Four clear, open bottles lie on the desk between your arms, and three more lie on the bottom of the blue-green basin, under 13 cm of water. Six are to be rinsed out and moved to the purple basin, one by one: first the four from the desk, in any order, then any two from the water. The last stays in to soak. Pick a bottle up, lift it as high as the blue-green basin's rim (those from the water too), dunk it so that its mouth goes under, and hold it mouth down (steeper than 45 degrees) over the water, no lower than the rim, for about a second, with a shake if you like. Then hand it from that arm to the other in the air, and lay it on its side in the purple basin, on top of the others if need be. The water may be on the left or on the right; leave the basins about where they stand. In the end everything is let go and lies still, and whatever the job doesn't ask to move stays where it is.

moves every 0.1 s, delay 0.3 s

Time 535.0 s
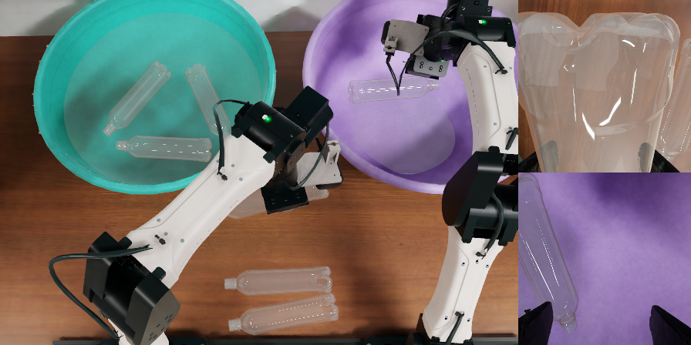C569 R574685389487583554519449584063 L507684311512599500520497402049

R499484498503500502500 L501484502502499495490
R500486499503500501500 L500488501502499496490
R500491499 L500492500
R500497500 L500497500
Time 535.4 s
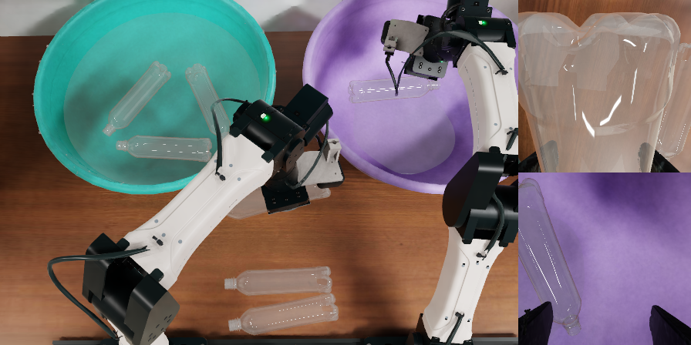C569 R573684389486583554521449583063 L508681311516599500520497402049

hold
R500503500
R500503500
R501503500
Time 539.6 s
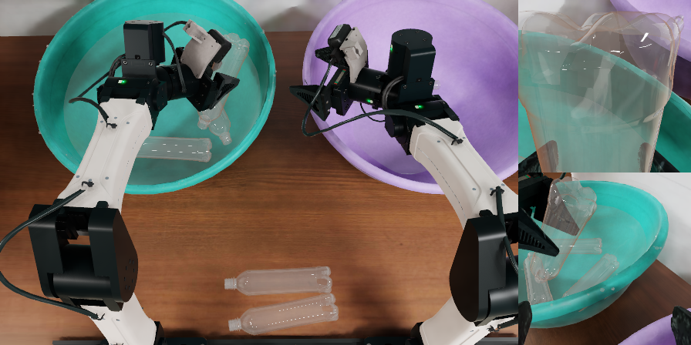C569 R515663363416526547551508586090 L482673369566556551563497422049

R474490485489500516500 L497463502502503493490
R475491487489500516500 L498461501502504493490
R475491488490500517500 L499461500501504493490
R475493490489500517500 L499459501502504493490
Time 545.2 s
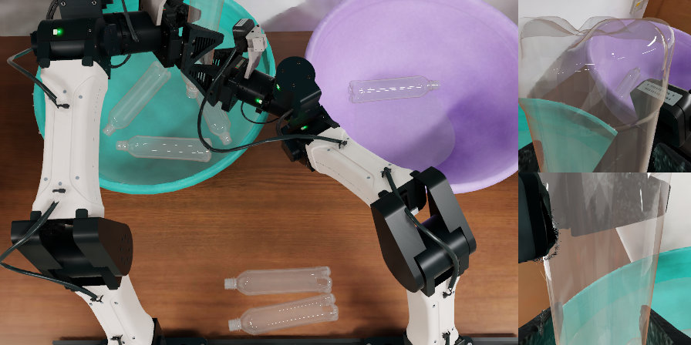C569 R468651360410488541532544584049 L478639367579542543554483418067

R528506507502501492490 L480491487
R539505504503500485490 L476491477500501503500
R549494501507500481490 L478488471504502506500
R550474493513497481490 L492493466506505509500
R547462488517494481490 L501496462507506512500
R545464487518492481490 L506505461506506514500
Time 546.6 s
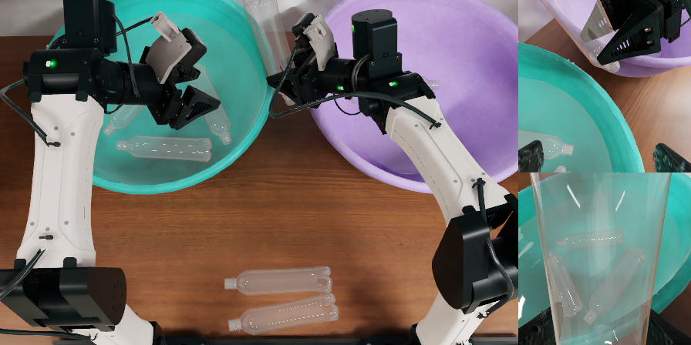C569 R506662362418542538550520584049 L477649343571563531548488413067

R549492500517496479490 L507523465499506517500
R546497499516495479490 L506522465499506517500
R542497499516494480490 L505522465499506517500
R542500498515494480490 L505523465499506517500
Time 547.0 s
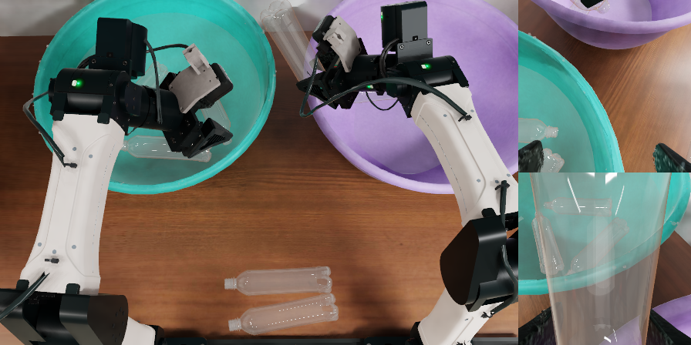C569 R519663360425555537546504589049 L482656332563574523542493410067

R542502497514495481490 L505523465500506517500
R542505496512495481490 L504523466500506517500
R542509493509495482490 L503523467500505517500
R542510493507495482490 L503523468499505517500
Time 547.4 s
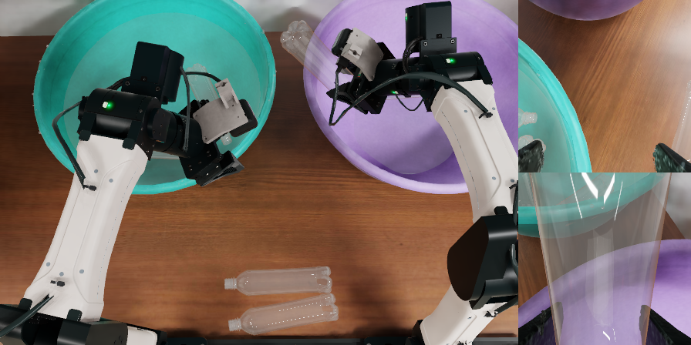C569 R532669360436566539541486590049 L486663322554583516535496406067

R543510494506495482490 L503524468499504516500
R543509496505495481490 L502524468499503516500
R543511498503495481490 L501523468499503516500
R544513501500495481490 L501522470499503516500
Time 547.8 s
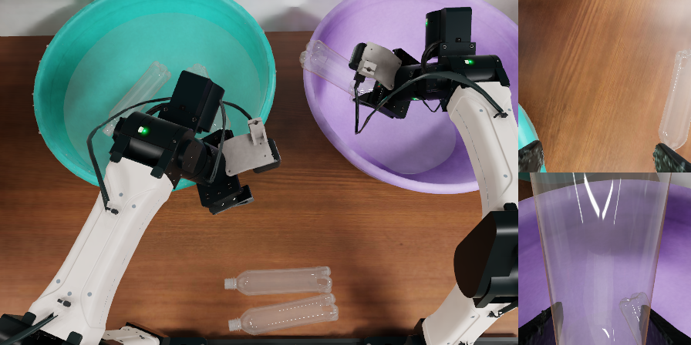C569 R546675361449576542532471590049 L491671310540591509525499403067

R545513506499494481490 L501522470499503515500
R546511511498493480490 L500523469499503515500
R546509512498492480490 L500522469499503515500
R546507513497492481490 L499522470500503515500
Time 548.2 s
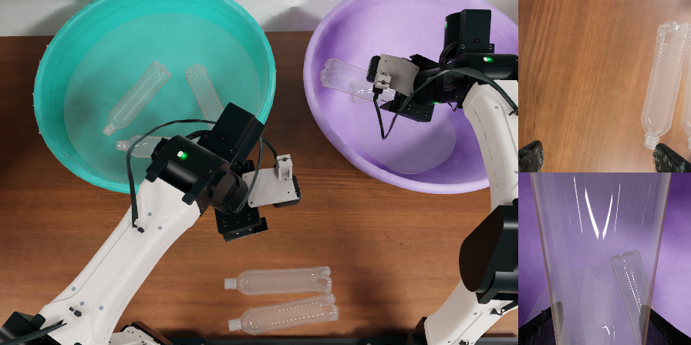C569 R559681361463585539522467592049 L495678300528596503517499401067

R546507513496491482490 L499522471500503515500
R533503509497493487490 L496517481500500512500
R530503508497493488490 L495517484501500511500
R527502507496494490490 L495519485501501512500
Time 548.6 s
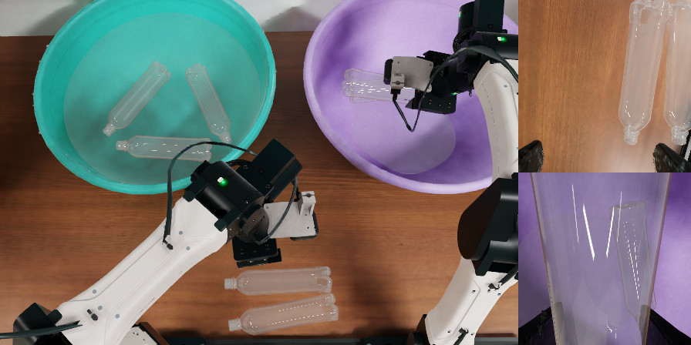C569 R573685365478592531508470595049 L499685289515599499509498400067

R528503508496494490490 L496521483500502512500
R523504505497496493490 L495516489500500510500
R517505503498497495490 L493515493501499508500
R512505502499498497490 L493516495502499507500
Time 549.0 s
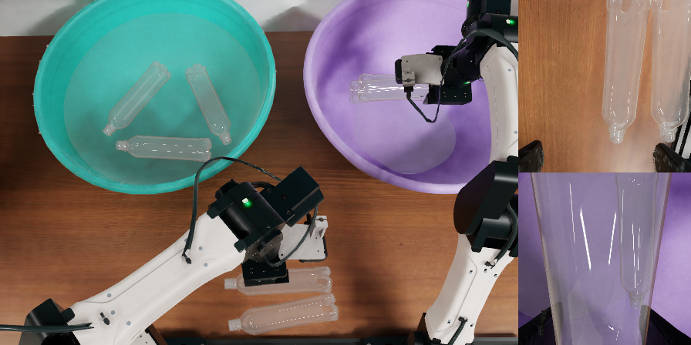C569 R579687367486596526499474596049 L500688284509600498506498400067

R511505501499499498490 L494516496502500506500
R510506499498499498490 L494515497501500506500
R510505500 L494514497501500505500
R510504501499499499490 L494514497501501505500
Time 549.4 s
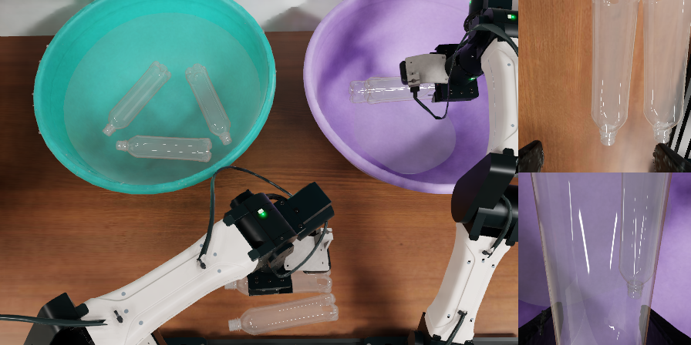C569 R584690369491597523494476597049 L500692281504600498505498400067

R509504501499500499490 L494513496501501505500
R509503501499500499490 L494512497501500505500
R507501500 L494510498502500505500
R506499499 L493508499502500505500
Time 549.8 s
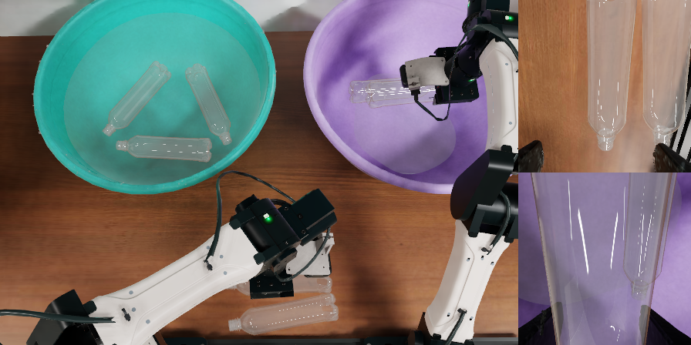C569 R585693370492597521492478597049 L501694280502600498504497400067

R506497499 L493507499502500504500
R505497498 L493507500501500504500
R505497498 L493506500501500504500
R505497498 L493506500501500504500
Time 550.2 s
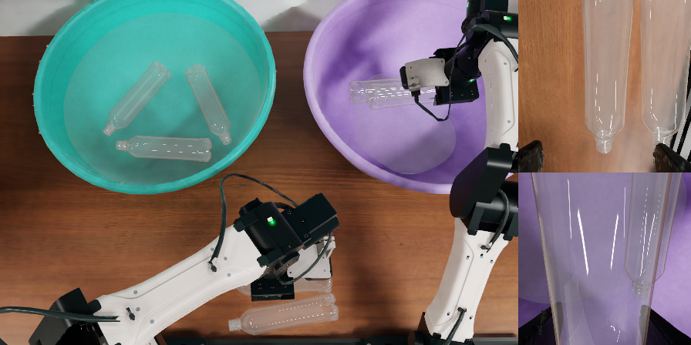C569 R586694370493598521490479597049 L501696280501600498504498400067

R504497498 L495505500501500503500
R502498500 L496503500
L498501500
hold
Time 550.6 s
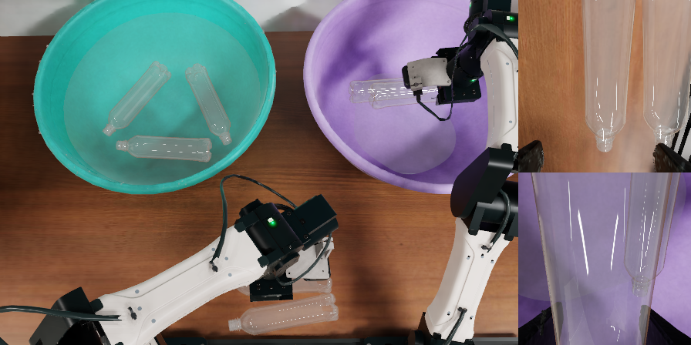C569 R587694370494598521491478597049 L500697280499600498504498400067

hold
hold
hold
hold
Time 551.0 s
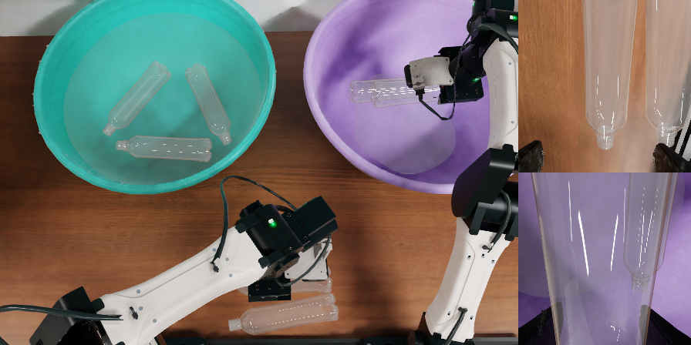C569 R588693370494598521492478597049 L499697280498600499504499400067

hold
R498513502 L501513500
R498526504 L501526500
R497538502 L499535499
R497540500 L498537498
R496537500 L498534498
R495533500 L497529498
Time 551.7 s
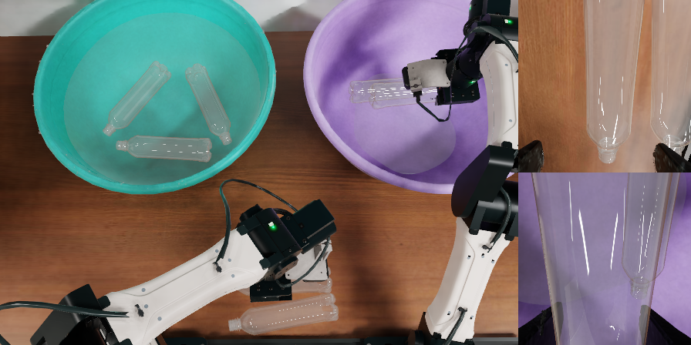C569 R588698372493597522492477597049 L500703280499600500504500400067

R495531499 L498524499
R495523498 L498515499
R495520497 L498512500
R495518499 L499511500
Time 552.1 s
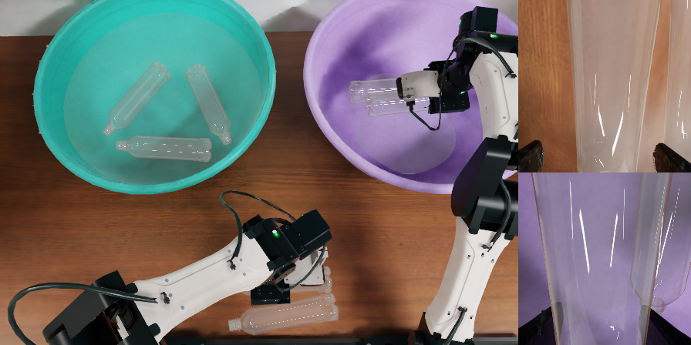C569 R588708373493597522491477597049 L500714280499600499504499400067

R496518498 L499512500
R496518498 L499511500
R495518497 L499510500
R495517498 L499510500
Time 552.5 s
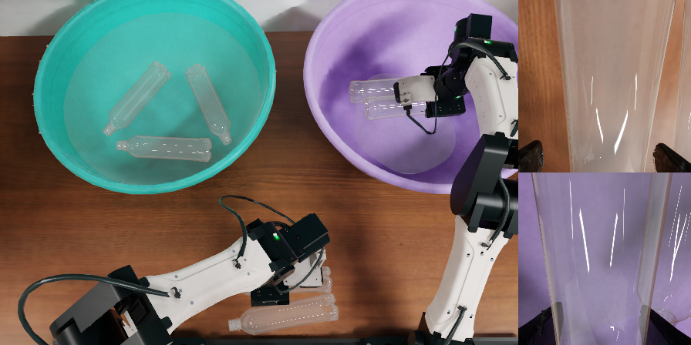C569 R588713374493597522491477597049 L499718280499600499504499400067

R495517497 L499510500
R496516497 L499508500
R496513497 L499505500
R496510496 L499502500
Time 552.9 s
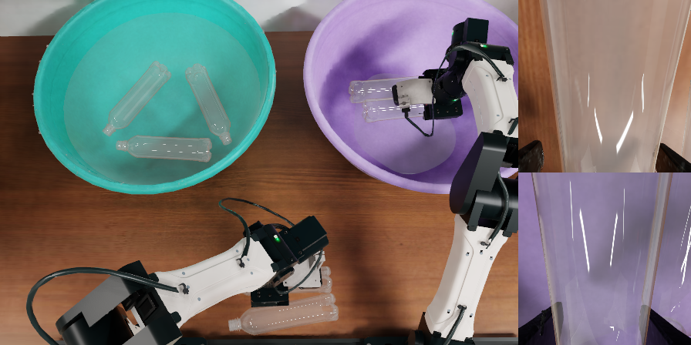C569 R588716374493597522491477597049 L499722280499600499504499400067

R495508497
R496508497
R496508497
R497506497
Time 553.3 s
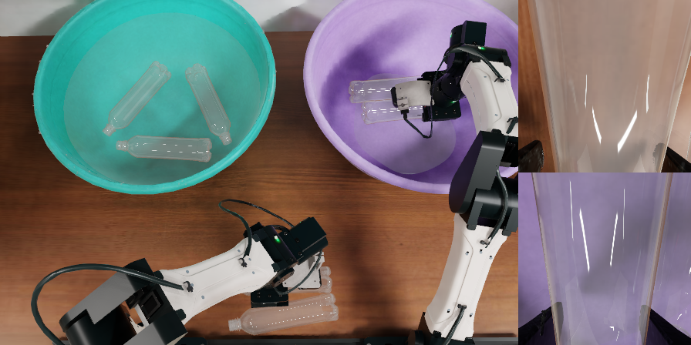C569 R588718374493597522492478597049 L499723280498600499504499400067

R497503498
R497501500
R498500500
R498499501
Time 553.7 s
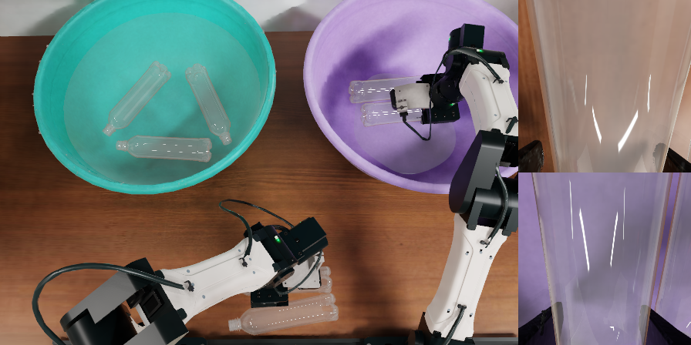C569 R588720373493598520492479597049 L499723280498600499504499400067

hold
hold
hold
hold
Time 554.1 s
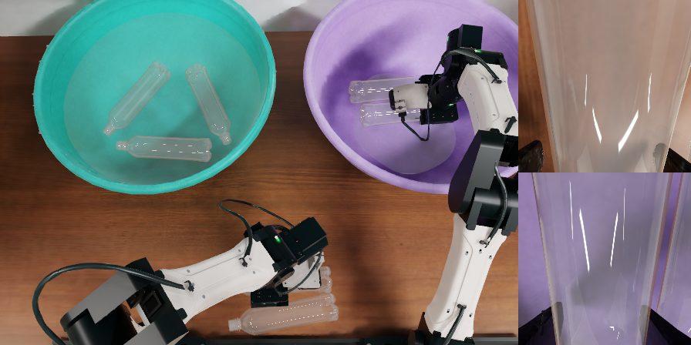C569 R587720373493598520492479597049 L499723280498600499504499400067

R501499500500500499515 L500500500500499500460
R501499500500500500515 L500500500500499500460
R501499500500500500513 L500500500500500500460
L500500500500500500460
L500500500500500500460
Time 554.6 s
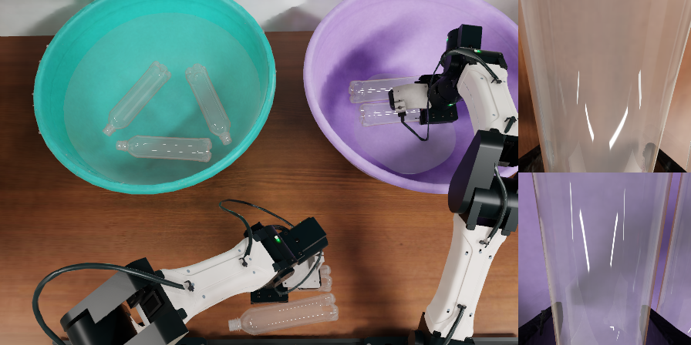C569 R587720373493598520492479597056 L499723280498600499504499400052

L500500500500500500460
hold
R501477497 L500477501
R501454494 L500453502500499499490
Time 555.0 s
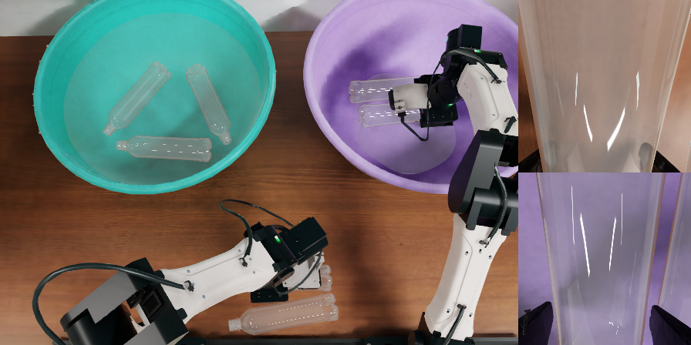C569 R587720373493598520492479597063 L499723280498600499504499400050

R495437499507505502500 L504434512501496494490
R490426507515509505500 L512423525504492486490
R482421507518513508500 L508424531502489483490
R474422504518515511500 L504426530500488483490
R469429503517516513500 L503426528499489482490
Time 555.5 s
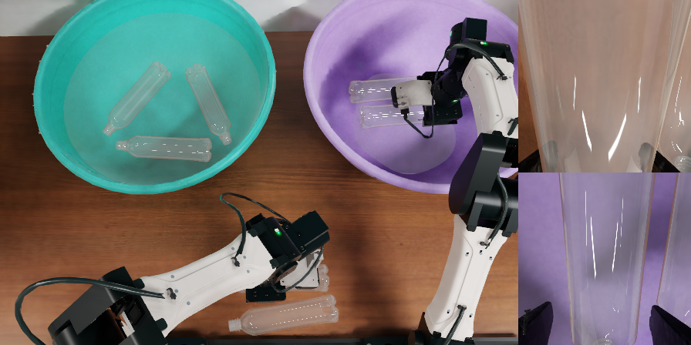C569 R587712371492598518494481598063 L497711280494600496506496400050

R468435502516517515500 L504425526499490481490
R478454500511513512500 L506446517500494484490
R487470497507508508500 L507469507501498488490
R494484497503504505500 L506485498499501493490
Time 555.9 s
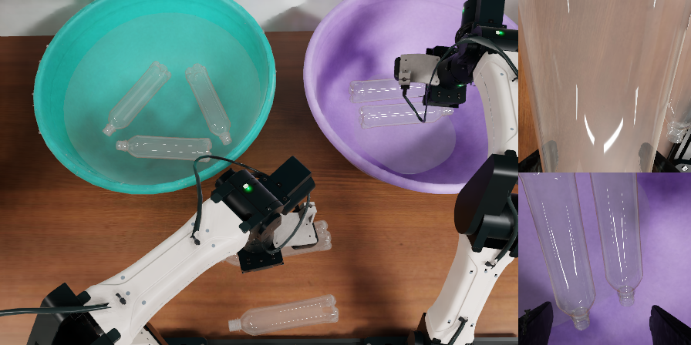C569 R580691373489592537510464593063 L495690290505600496521495402050

R496488497502502503500 L504487498500501494490
R496487498503501502500 L503487499500501494490
R496487498503500502500 L503487500501501494490
R497488498503500501500 L503489500501501495490
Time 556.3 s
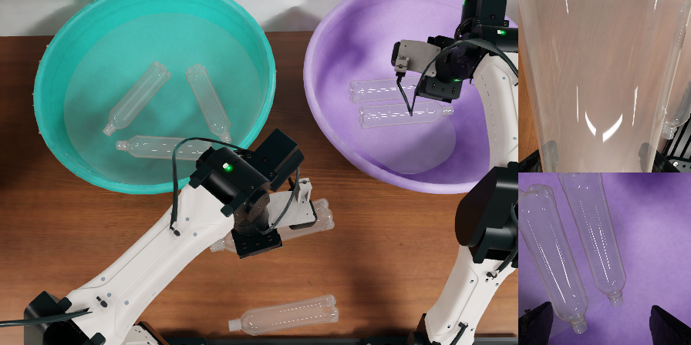C569 R577685374487589543521460589063 L496682293513599496525493403050

R497489498503500501500 L502491499501501497490
R498493499 L501495499
R499497500 L500498500
hold
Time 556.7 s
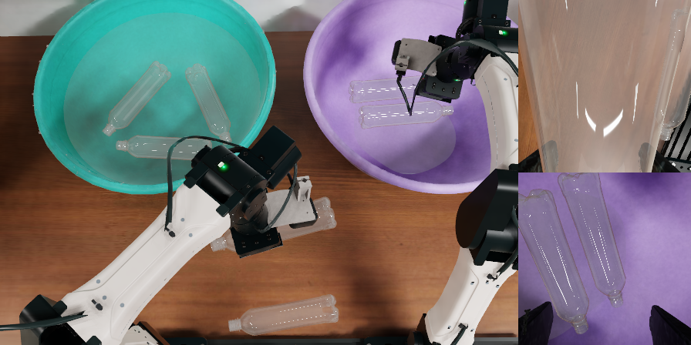C569 R576683373486589544522460589063 L497680293516599496524492403050

hold
hold
R500502501
hold
hold
R501502500
hold
R501502500
hold
hold
R501502500
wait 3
R491498498499499506528 L496493512503497498490
R483495497499499512528 L493485524505495495490
R475491496500499518516 L492480533507494493490
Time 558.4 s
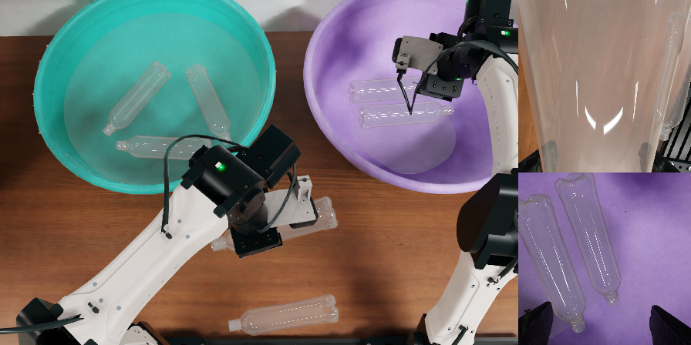C569 R576681373485588545522458588063 L497679293517598496523492403050

R470488495499499521500 L493479534507495493490
R468486493499499522500 L495480533506496492490
R466482493500499522500 L496482533506496492490
R465480492500498523500 L497486534505496492490
